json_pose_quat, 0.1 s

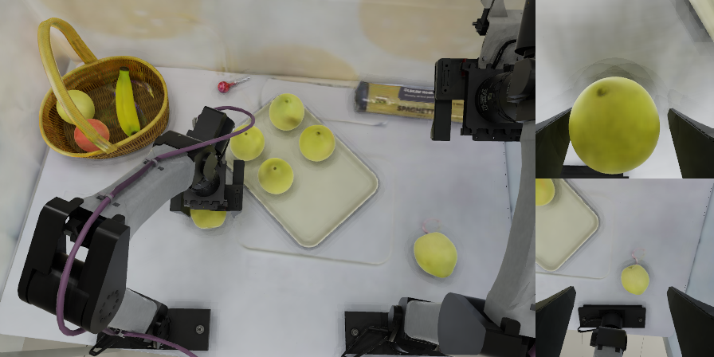R 272 -270 310, 43 1 -90, -1 -100 -1, 86. L 227 135 31, 7 1 -100, -1 -100 -1, 87. Camera -2 -22 885, 33 5 -94, 2 -100 -5
{"right": {"position": [0.272, -0.270, 0.310], "rotation": [0.005, -0.976, 0.007, -0.219], "gripper": 0.086}, "left": {"position": [0.227, 0.135, 0.031], "rotation": [0.005, -0.999, 0.004, -0.036], "gripper": 0.087}}

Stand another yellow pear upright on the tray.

{"right": {"position": [0.272, -0.270, 0.311], "rotation": [0.005, -0.976, 0.006, -0.219], "gripper": 0.087}, "left": {"rotation": [0.005, -0.999, 0.003, -0.036]}}
